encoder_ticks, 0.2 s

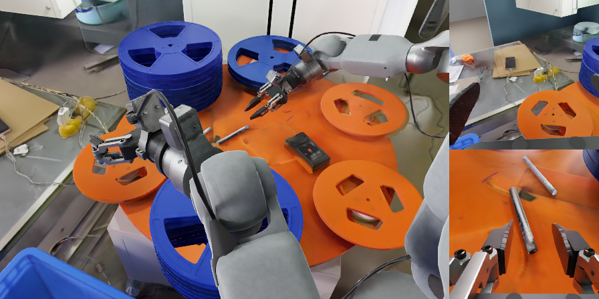R joints -34 51 3 48 19 7 -62, 585 -259 67, 43 72 -54, 86 -51 1, 41. L joints 64 -48 -21 -130 -52 33 -28, 547 220 388, 95 -13 -27, -13 -99 1, 100. Camera 102 478 808, 43 -54 -72, -79 -62 -1
1665,2630,2084,2598,2265,2125,1339,41,2779,1506,1808,565,1455,2419,1725,100

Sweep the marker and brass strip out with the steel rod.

1698,2657,2067,2527,2249,2162,1325,41,2779,1506,1808,565,1455,2419,1725,100
